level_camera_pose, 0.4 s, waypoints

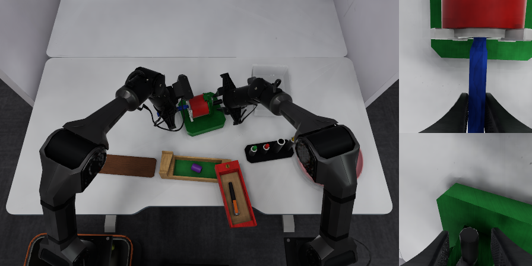R 65 809 475, -47 81 34, 27 50 -82, 38. L -93 780 427, 13 98 17, 31 12 -94, 13. Camera 876, 0 91 41, 100 0 0
R516702369453581534527550418038 L477695357513598517531512406013

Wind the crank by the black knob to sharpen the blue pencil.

R516702369452581534527550418031 L478695357513598517531512406000
